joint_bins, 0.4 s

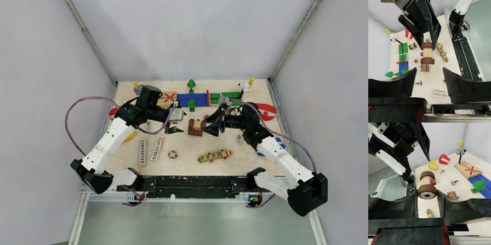R joints 25 58 44 4 -53 9, 215 -53 291, 19 98 -9, 93 -21 -30, 51. L joints -34 74 85 -55 49 52, 209 43 322, -2 -89 -45, -96 14 -24, 75. Camera -156 12 972, 49 4 -87, 1 -100 -4

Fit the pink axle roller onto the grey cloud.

126 130 127 124 131 126 29 124 132 118 145 128 122 214
